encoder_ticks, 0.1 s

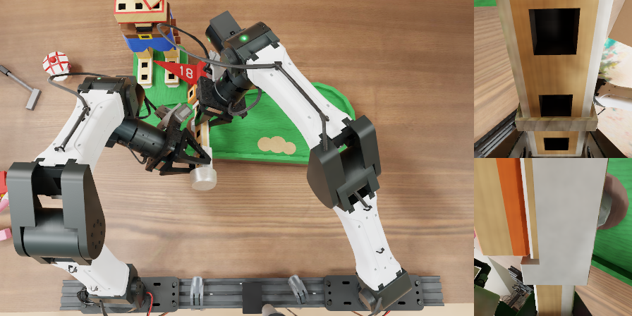R joints 33 138 127 -77 -38 33, 344 99 122, -30 55 -78, -7 -83 -56, 16. L joints -3 105 71 -81 56 8, 247 99 145, -28 -82 -50, 19 -56 80, 38. Camera 32 22 907, 28 1 -96, -1 -100 -1
2426,3614,3497,1177,1612,2421,16,2010,3242,2851,1129,2680,2144,38

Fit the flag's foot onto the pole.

2434,3608,3492,1173,1604,2419,0,2012,3246,2872,1126,2672,2138,36
